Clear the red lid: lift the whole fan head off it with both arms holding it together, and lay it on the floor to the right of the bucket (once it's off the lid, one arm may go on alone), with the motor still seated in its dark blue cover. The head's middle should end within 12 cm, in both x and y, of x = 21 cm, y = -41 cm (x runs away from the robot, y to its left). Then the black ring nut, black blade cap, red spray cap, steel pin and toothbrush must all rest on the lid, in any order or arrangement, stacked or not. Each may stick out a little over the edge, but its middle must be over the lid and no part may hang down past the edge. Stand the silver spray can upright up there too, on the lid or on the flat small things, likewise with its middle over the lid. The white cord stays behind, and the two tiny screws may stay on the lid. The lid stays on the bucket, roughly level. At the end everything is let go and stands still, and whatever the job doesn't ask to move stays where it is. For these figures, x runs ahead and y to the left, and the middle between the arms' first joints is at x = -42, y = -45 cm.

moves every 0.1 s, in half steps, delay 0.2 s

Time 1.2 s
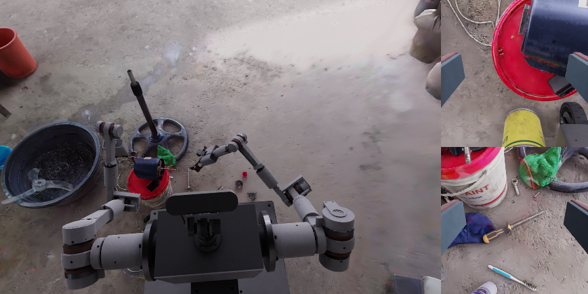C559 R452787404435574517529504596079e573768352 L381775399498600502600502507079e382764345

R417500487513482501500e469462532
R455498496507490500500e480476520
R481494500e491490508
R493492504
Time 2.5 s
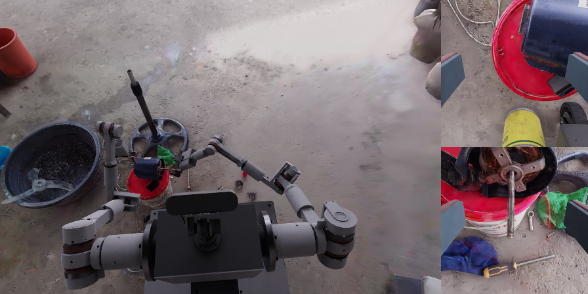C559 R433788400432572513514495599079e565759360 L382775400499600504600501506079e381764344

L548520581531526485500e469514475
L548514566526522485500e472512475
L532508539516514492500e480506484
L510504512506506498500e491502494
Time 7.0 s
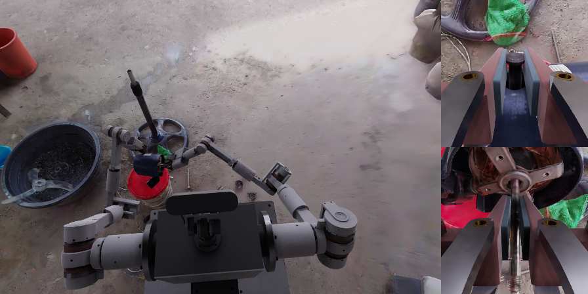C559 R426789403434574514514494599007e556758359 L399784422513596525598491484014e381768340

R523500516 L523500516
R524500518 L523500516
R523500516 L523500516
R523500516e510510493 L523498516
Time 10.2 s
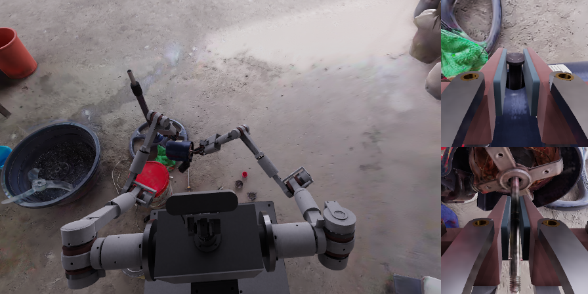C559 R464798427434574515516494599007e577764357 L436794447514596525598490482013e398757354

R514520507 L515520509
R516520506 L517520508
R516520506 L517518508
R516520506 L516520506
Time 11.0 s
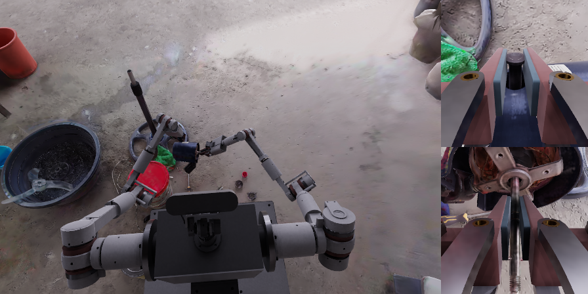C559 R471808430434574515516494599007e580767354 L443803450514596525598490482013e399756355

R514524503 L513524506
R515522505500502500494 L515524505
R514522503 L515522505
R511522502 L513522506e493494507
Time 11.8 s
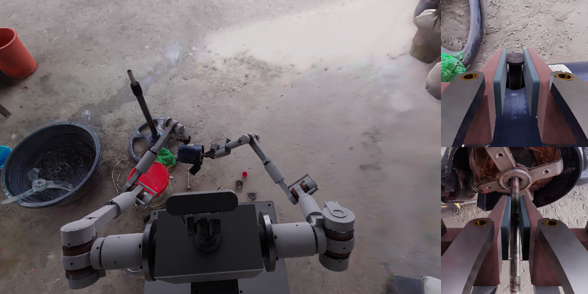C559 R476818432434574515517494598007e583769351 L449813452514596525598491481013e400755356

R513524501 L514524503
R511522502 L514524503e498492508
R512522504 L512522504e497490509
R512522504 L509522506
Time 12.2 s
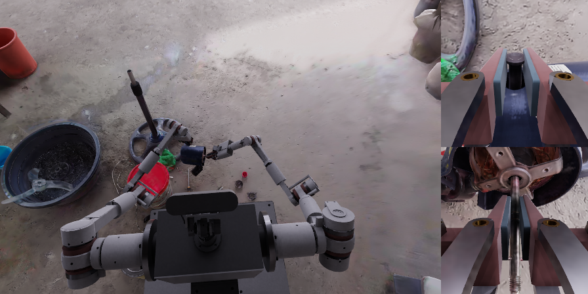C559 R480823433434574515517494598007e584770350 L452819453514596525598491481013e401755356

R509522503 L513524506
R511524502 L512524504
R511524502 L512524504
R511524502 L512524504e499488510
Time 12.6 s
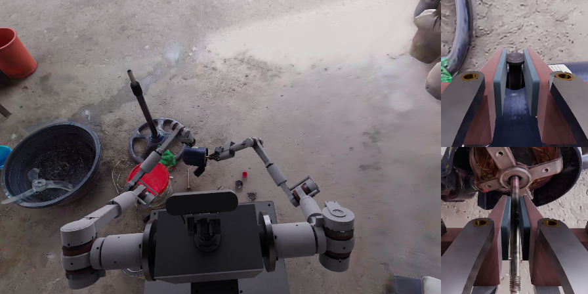C559 R482828434434574515517495598007e585771349 L454824454514596525598491480013e402754357

R511522502 L512524504e498486511
R511522502 L510522505
R511524502 L510522505
R508524502501500502494 L509524503
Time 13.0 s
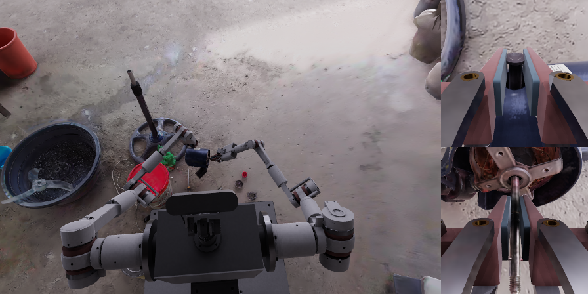C559 R485834435434574515517495598007e585772348 L457829455514596525598491480013e403753358

R508524502 L509524503499500498490
R507526500 L509524503
R506524501 L508526502e504488509
R507524500 L508526502e503486512
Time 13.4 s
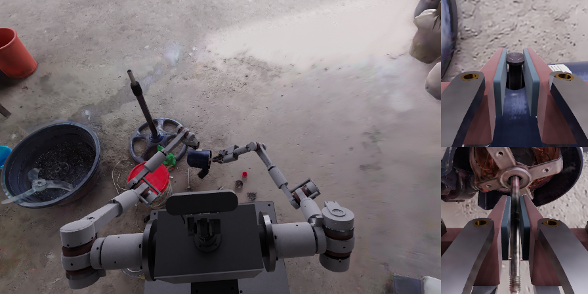C559 R487839435434573516518495598007e585772347 L459834455514596525598491480013e406752359

R507524500 L506524506
R507524503 L508524505
R507524503 L508524502
R503524501 L506526501
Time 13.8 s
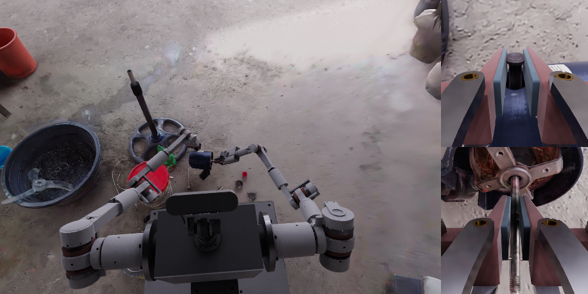C559 R489845436434573516518495598007e584772347 L461840456514596525598490480013e408750360

R500526500 L503526501
R500526500 L501526502e507486510
R499524498 L503526501e507484510
R499524498 L500526500
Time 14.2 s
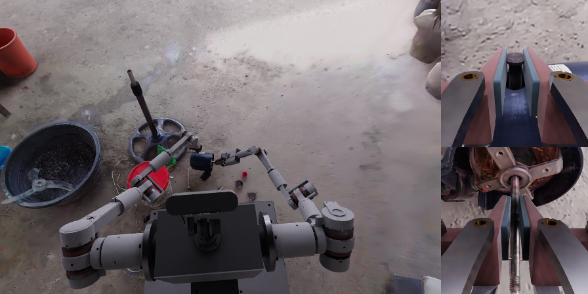C559 R490851436434573516518495598007e582772347 L462846456515596525598490480013e411748361

R499526498 L500526500
R500526500 L501526502
R500526500 L501526502
R499520498 L500520500
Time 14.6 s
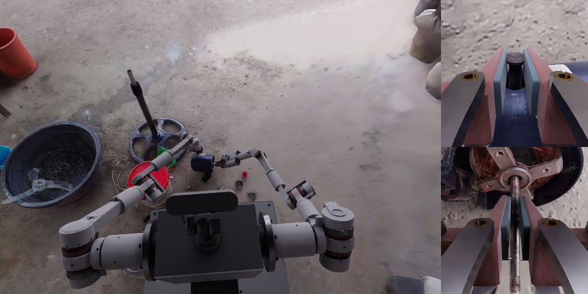C559 R490856436434573516518495598007e580772347 L462852456514596525598490480013e413746362

R497514499 L500516500
R497508499502500499530 L500510500500502500523e510486508
R499502498502500499530 L502502499498502501523
R499502496500498500523 L497500499499500503518
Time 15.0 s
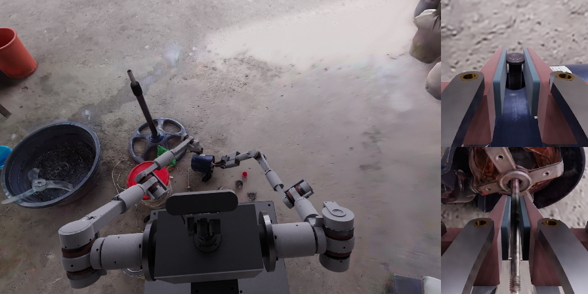C559 R489858438433572517519494598013e577772348 L463854458515596526597490480016e417743363

R501502497500498500505 Le494506499
hold
hold
hold
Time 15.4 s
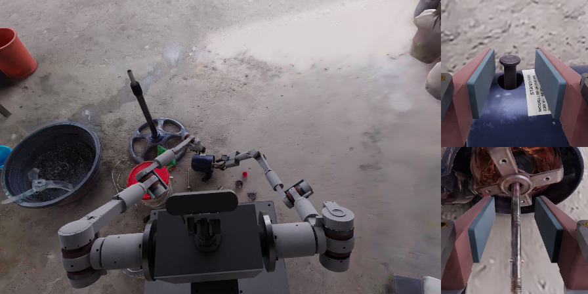C559 R489858438433572517518494598035e577772348 L464853458515596526597491480034e417742364

R502498499 L499490498
L497478495
R502496499 L497474495
L498486497
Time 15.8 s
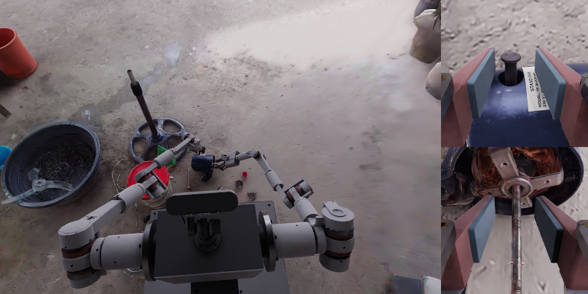C559 R489857438433572517518494598035e578772348 L464851457515596525598491480034e415743363

R503496501 L497486499
R504494499 L496478498
R504494499 L494474499
R503494498 L494474499
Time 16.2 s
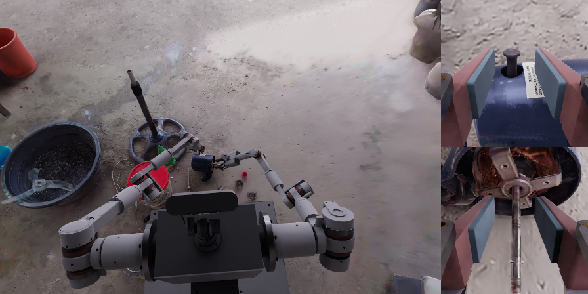C559 R489856437433572517518494598035e578772348 L463846457515596525597491480034e410746362

R504494499 L496472501
R504494499 L496474501
R504496499 L497480499
R504496499 L496482505500500500509
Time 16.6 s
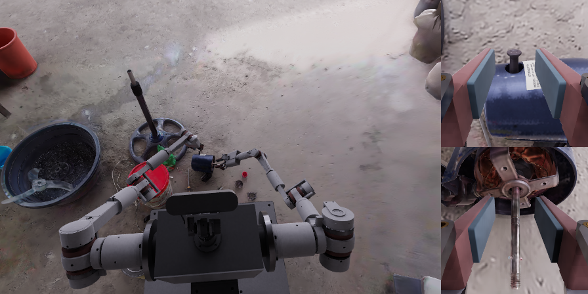C559 R490855437433572517518494598035e580772347 L462841457514596526598491480034e406747362

R506494498 L492480510500500500509
R506492498 L492478510500500500506
R506492498 L493476514
R506492498 L493476514
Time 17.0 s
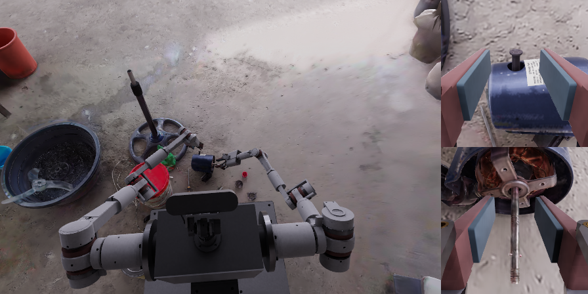C559 R491854437433572517518494598035e581773347 L460837458514596525598491480042e405746363

R506492498 L492476513
R506492498 L492476513
R504494499 L493480512
R504494499 L493480512
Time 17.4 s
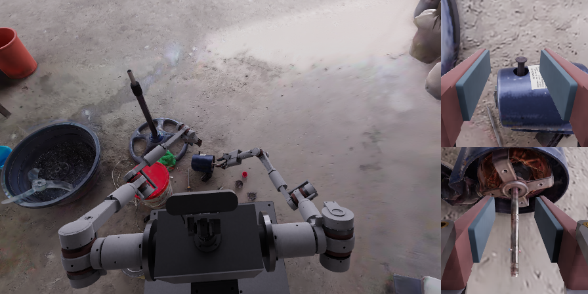C559 R492852437433572517518494598035e583773346 L459832460514596525598491480042e404743365

R506492498 L493478512
R506492498 L493478514
R506494498 L491476515
R504494499 L493476514
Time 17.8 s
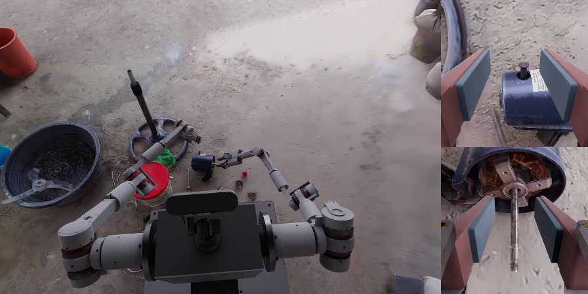C559 R493851437433572517518494598035e584773346 L457828463514596525597491480042e403741367

R504492499 L493476514
R507492500 L493478514
R507494500 L491478515e492478513
R504496499 L493476514e490476514
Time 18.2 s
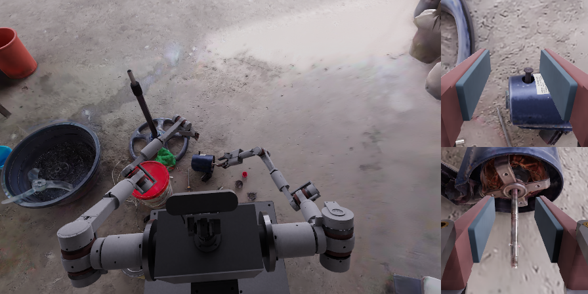C559 R494849437433572517518494598035e585773345 L455823466514596525598491480042e403737369

R503494498 L491476515
R503494498 L490478514
R504496499 L493478512
R503496501 L493480512
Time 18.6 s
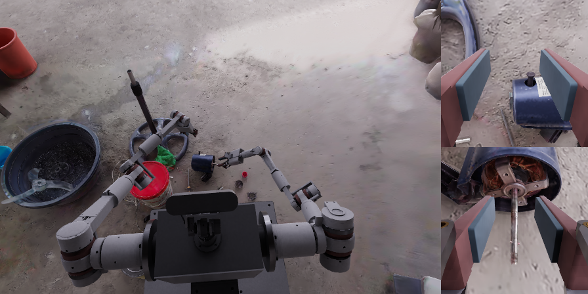C559 R494848436433572517518494598035e586774345 L453818469514596525598491480042e403732371

R503496501 L495484510
R503496501 L495484510
R504498499 L494486509
L495488508
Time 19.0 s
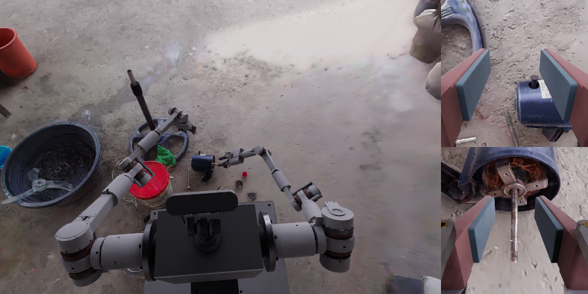C559 R495847436433572517518494598035e587774345 L451814472514596525598491480042e403729372

R502498499 L497488507
R502496499 L497488507
L498494504
R500498500500500500523 L499496503
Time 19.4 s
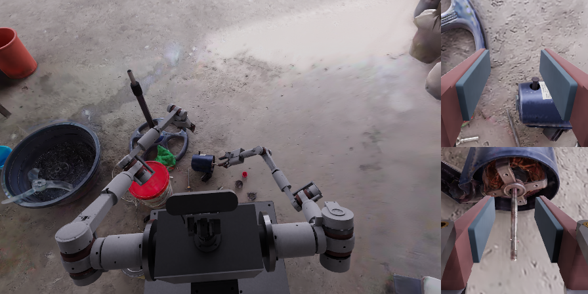C559 R495847436433572517518494598035e587774345 L450812473514596525598491480042e403727373

R500500500500500500523 L498494504
R502498499500500500514 L498492504
L498492504
L498494504
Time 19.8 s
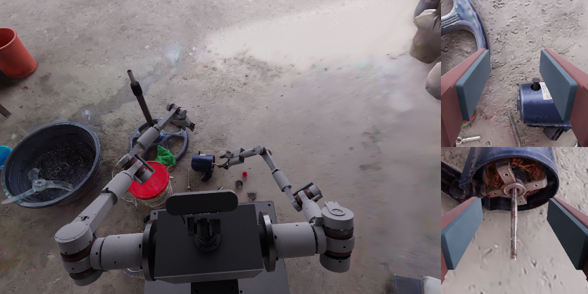C559 R495847436433572517518494598058e588774345 L450811474514596525598491480042e404726374

L499494503
L499494503
L499496503
L499496503
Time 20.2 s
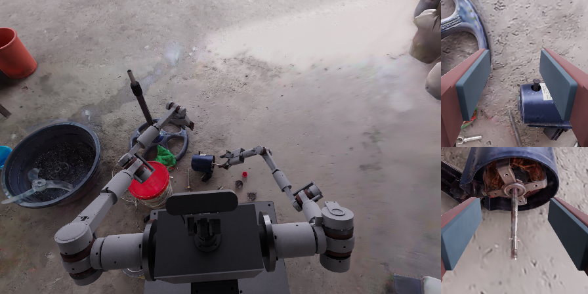C559 R495847436433572517518494598058e588774345 L449809475514596525598491480042e404724374

R500498500 L499496503e491492504
L498496501e491492504
L498496501
L498496504
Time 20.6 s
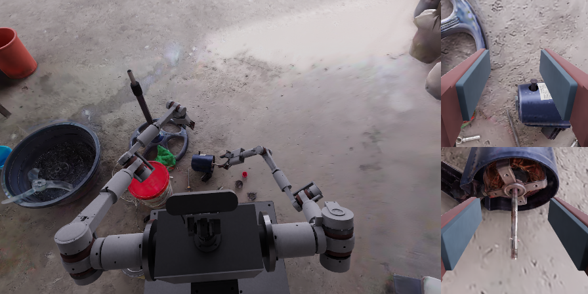C559 R495846436433572517518494598058e588774345 L450808475515596525597490480042e404723375

L499494503
R501500502 L498496501
R501498502 L498498501
L499496503
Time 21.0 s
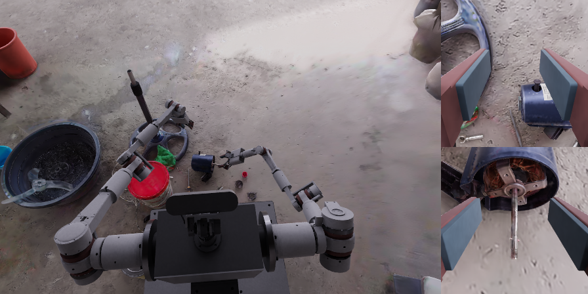C559 R495846436433572517518494598058e588774345 L449808476514596525598491480042e404722375

hold
hold
hold
hold
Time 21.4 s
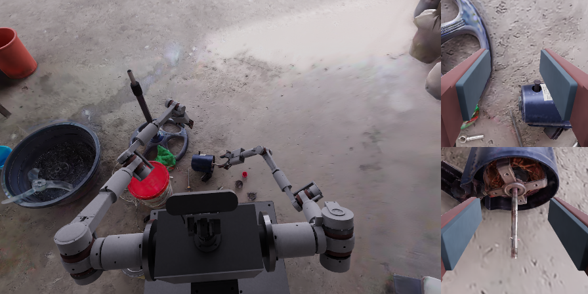C559 R495847436433572517518494598058e588774345 L449807476514596525598491480042e404722375

hold
L496504498500502500500e496506498
L491518487499510506500e498512497
L484538475497520514500e501516494
L474556464494528520500e505522492
L469568453492534524500e504530488
L464576442491542527500e502538484
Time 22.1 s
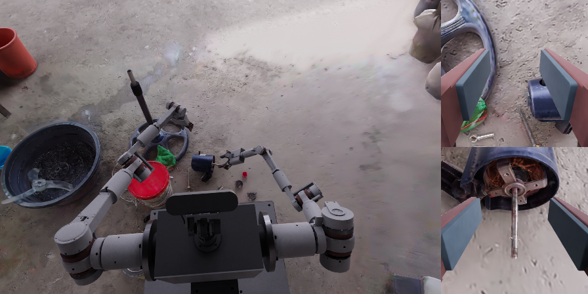C559 R495847436433572517518494598058e588774345 L445814472508597522594500466042e404725374

L460582435488548529500e500544481
L457584430485552531500e507542481
L455582424482556531500e505544478
L455580424481558529500e504548476
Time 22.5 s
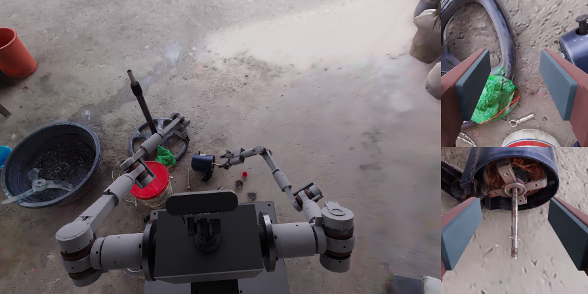C559 R495847436433572517518494598058e588774345 L436831459491599513574515434042e405733371

L454576422478558529500e504548473
L457570423477558527500e507544474
L460562428476554525500e507540474
L462554431475550524500e510536475
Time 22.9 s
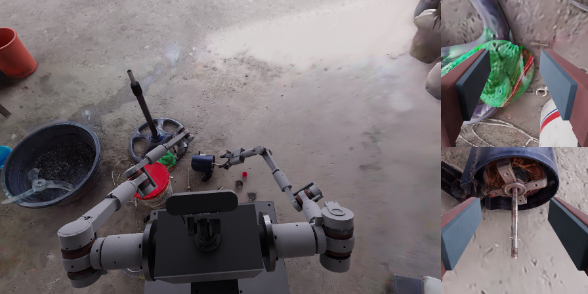C559 R495847436433572517518494598058e588774345 L426847442474596505532514406042e407742366

L465542439477544520500e504534476
L476536449480538518500e502530477
L480528458484530513500e503522483
L485518469487522509500e498518487
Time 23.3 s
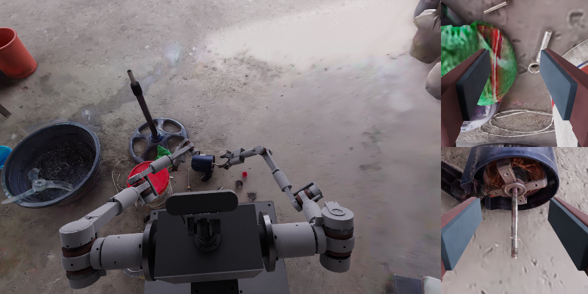C559 R495847436433572517518494598058e588774345 L419856429459591501496499400042e408749361

L495512484493512504500e505510492
L498504494e501504497
hold
hold
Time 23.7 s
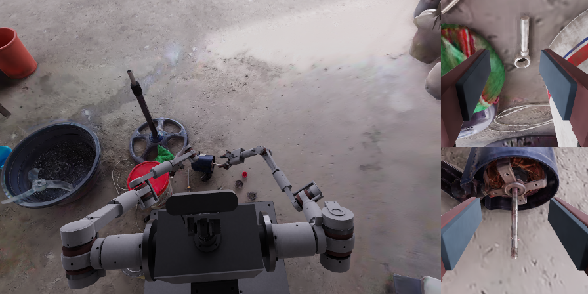C559 R495847436433572517518494598058e588774345 L417859425455589500486493401042e408752359

hold
hold
L494510494499498503486
L492520488499494503486
L490522485499492503491
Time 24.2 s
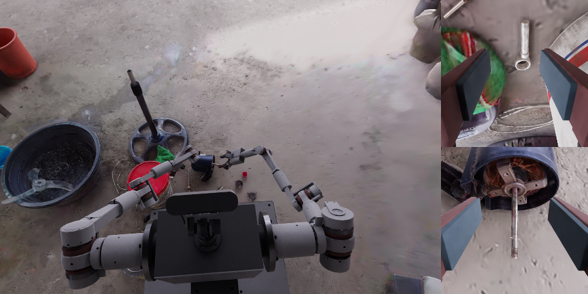C559 R495847436433572517518494598058e588774345 L416860425454589499487492401038e409752358

L493520486499494503500e525512486
L492522491498496501494e523512485
L496528491499498498494
L491526494e512500497
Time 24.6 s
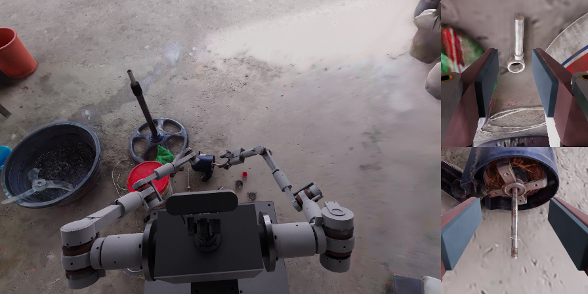C559 R495847436433572517518494598058e588774345 L414865422453588497491492401027e413753357

L491524497
L493516497
L496510498
L499506498500500500476
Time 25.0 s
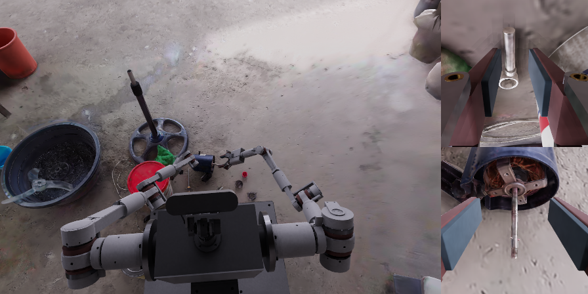C559 R495847436433572517518494598058e588774345 L412870421453588497491491401023e417752357

L501500502500500500477
L500500500500500500489
L500500500500500500492
L503500501499500498492
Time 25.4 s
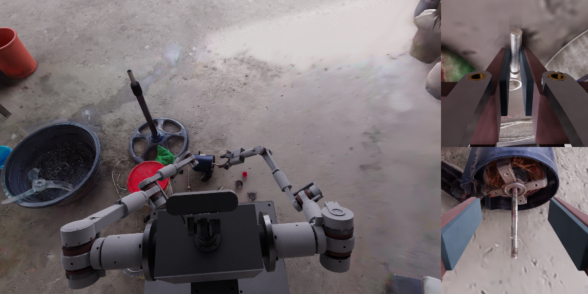C559 R495847436433572517518494598058e588774345 L413870422453588498491492401008e419751357

L500500500500500500492
L502482503
L504464502
L512436514
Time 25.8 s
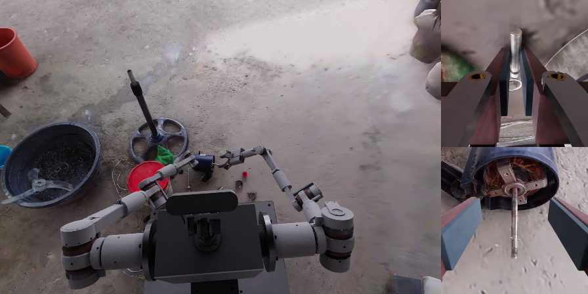C559 R495847436433572517518494598058e588774345 L413868421453588497491492401008e417752357

L520414523
L522404531
L526402533
L527402535e510474520
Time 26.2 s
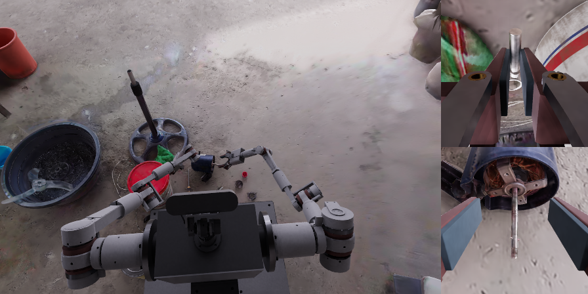C559 R495847436433572517518494598058e588774345 L417852424453588497491491401008e411753357

L529400534e514468522
L531402530
L529402534
L522424526
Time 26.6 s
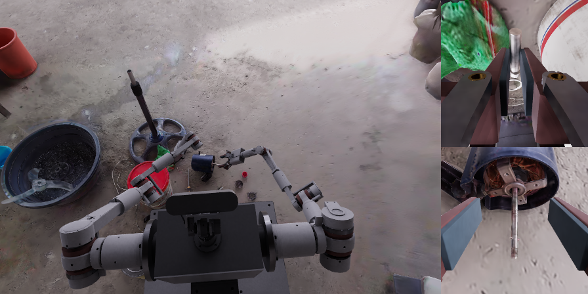C559 R495847436433572517518494598058e588774345 L421830431452588497491491401008e412747362

L516446518
L507474510
L503494505
hold
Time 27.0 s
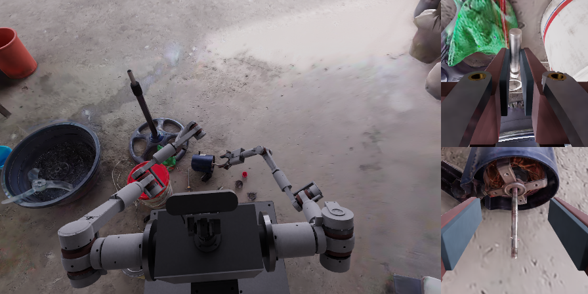C559 R495847436433572517518494598058e588774345 L425818435453588497491492401008e414741365

hold
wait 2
L498496501500498500492e500498500
L493488500501492497492e497500499
L486478500504484495492e493506497
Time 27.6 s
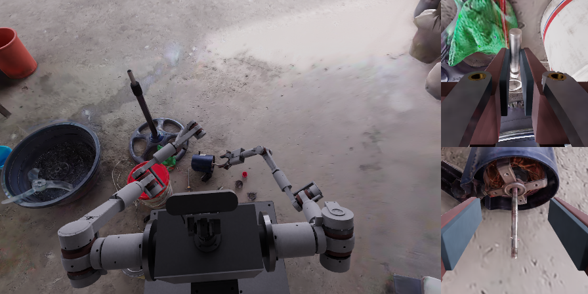C559 R495847436433572517518494598058e588774345 L425818435453588497492492401008e414740365

L477470498507474496492e492508495
L467462493507468496492e494508494
L455456489506462494492e493510493
L443456482506454494492e493510493
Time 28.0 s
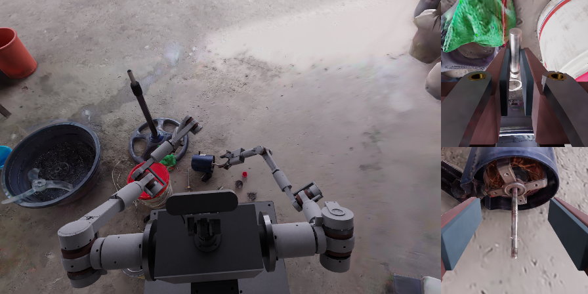C559 R495847436433572517518494598058e588774345 L421810435457590493509496400008e413741365

L435456473504448495492e492512491
L425458463503444493492e492512491
L421462452501440494492e492516488
L420470440498438497492e494514487
